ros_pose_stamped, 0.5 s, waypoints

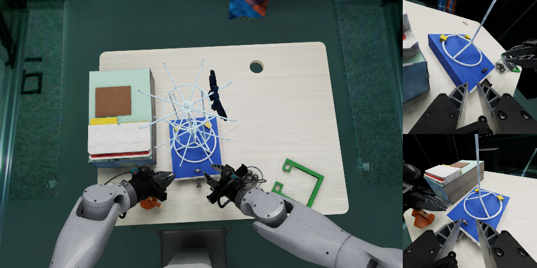R 291 -68 113, 57 57 -59, 63 -77 -14, 27. L 282 47 69, 38 -70 -60, -56 -69 46, 16. Camera 149 -38 1163, 23 -1 -97, -5 -100 0
right_pose: {position: {x: 0.2908, y: -0.0676, z: 0.1132}, orientation: {x: -0.851, y: -0.270, z: -0.400, w: 0.209}}
right_gripper: {position: 0.0267}
left_pose: {position: {x: 0.2822, y: 0.0475, z: 0.0688}, orientation: {x: 0.870, y: -0.210, z: 0.296, w: 0.333}}
left_gripper: {position: 0.0158}

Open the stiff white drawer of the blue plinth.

right_pose: {position: {x: 0.2661, y: -0.0527, z: 0.0964}, orientation: {x: -0.919, y: -0.200, z: -0.303, w: 0.154}}
right_gripper: {position: 0.0269}
left_pose: {position: {x: 0.2904, y: 0.0442, z: 0.0631}, orientation: {x: 0.872, y: -0.180, z: 0.258, w: 0.375}}
left_gripper: {position: 0.0000}
